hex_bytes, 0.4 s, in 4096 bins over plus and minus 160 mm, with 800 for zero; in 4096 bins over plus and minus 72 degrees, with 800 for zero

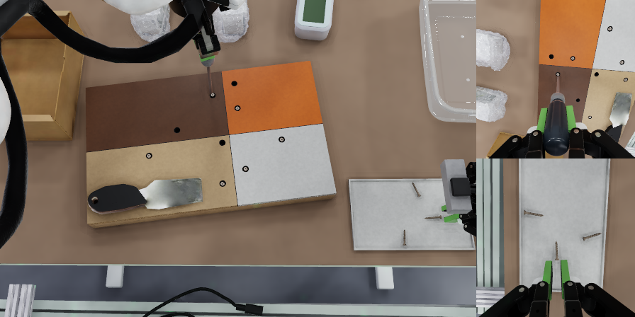R 346 815 190, -29 96 -1, -5 -1 100, 14. L -73 646 422, 0 100 0, 30 0 -95, 27. Camera 856, -3 94 34, 100 3 0

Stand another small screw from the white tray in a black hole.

6DA80D7967FBB1C808D517EF819801808801385FFF
